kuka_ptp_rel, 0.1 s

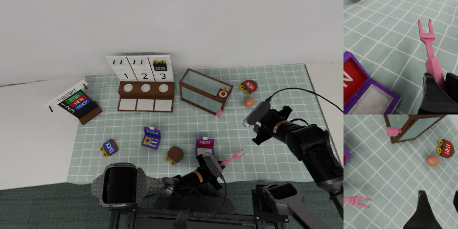R joints 20 54 -48 -7 55 -29, 236 -246 236, 54 6 -84, 65 -66 37, 39. L joints -84 112 -41 -40 -37 19, 109 -125 59, 41 -73 -55, -87 -50 1, 16. Camera 0 0 850, 39 10 -91, 2 -100 -9

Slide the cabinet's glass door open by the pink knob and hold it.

R: PTP_REL {A1 2.40, A2 3.07, A3 -1.19, A4 -2.24, A5 0.44, A6 -3.91}
R: GRIP(39.6)
L: PTP_REL {A1 2.69, A2 -4.35, A3 2.35, A4 0.27, A5 1.19, A6 -0.46}
L: GRIP(0.0)
